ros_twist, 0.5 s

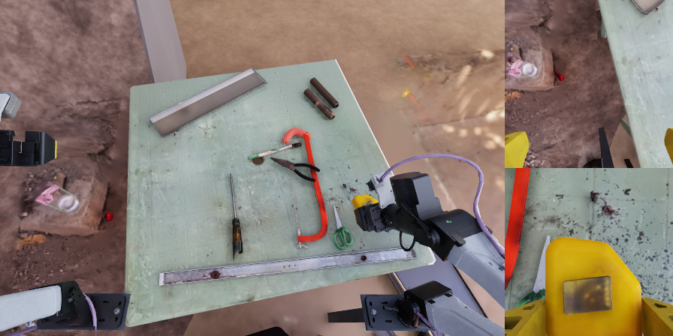R 233 -329 95, 48 12 -87, 27 -96 2, 59. L 278 441 313, 48 1 -88, -1 -100 -1, 94. Camera -26 -18 782, 49 0 -87, 0 -100 0

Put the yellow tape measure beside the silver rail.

right_twist: {linear: {x: -0.044, y: -0.092, z: -0.016}, angular: {x: -0.02, y: 0.01, z: 0.03}}
right_gripper: {position: 0.019}
left_twist: {linear: {x: 0.000, y: 0.000, z: 0.000}, angular: {x: 0.00, y: 0.00, z: 0.00}}
left_gripper: {position: 0.094}
